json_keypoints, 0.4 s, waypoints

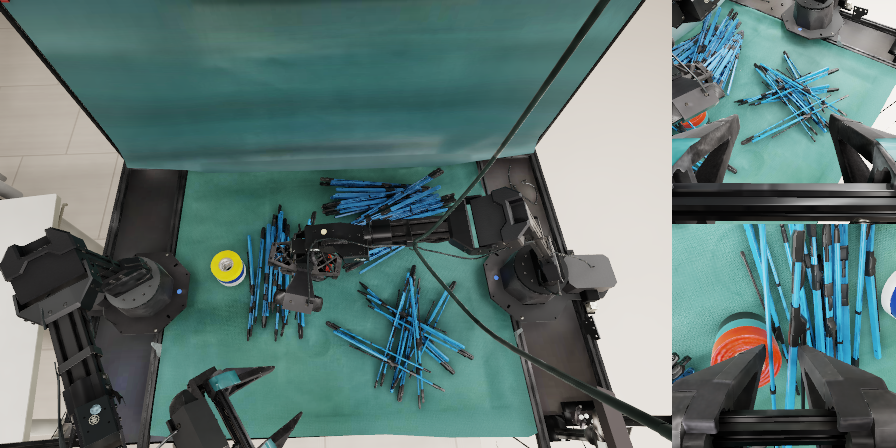R 11 86 121, 5 18 -98, 19 96 19, 20. L -258 96 365, 49 -76 -43, -84 -55 1, 70. Camera -287 19 980, 43 -2 -90, -4 -100 0
{"right": {"points": [4.7, 64.4, 239.1, 6.9, 67.3, 117.6, 14.4, 105.6, 125.1]}, "left": {"points": [-316.7, 187.0, 417.2, -296.1, 71.5, 365.7, -220.6, 120.6, 364.5]}}

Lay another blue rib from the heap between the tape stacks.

{"right": {"points": [35.5, 101.9, 220.7, 39.7, 124.6, 102.5, 41.5, 143.8, 107.9]}, "left": {"points": [-316.9, 186.7, 417.2, -296.3, 71.3, 365.5, -220.7, 120.5, 364.5]}}
